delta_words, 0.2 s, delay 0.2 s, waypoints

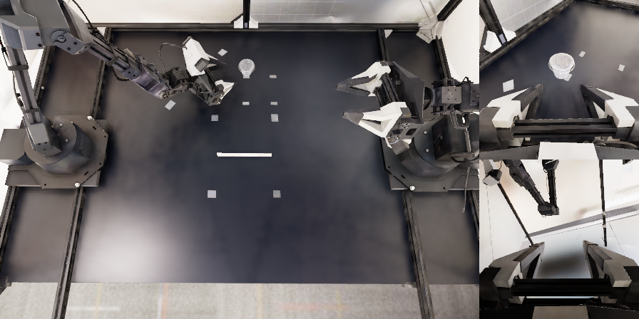R 184 461 261, -100 -4 -2, 3 -26 -96, 58. L -31 736 502, 80 40 44, 49 -1 -87, 58. Camera 766, 0 95 31, 100 0 0

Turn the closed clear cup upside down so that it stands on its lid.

R up 7 near 1 tipleft 1 L right 5 up 12 away 2 tipaway 1 cw 1 tipright 1
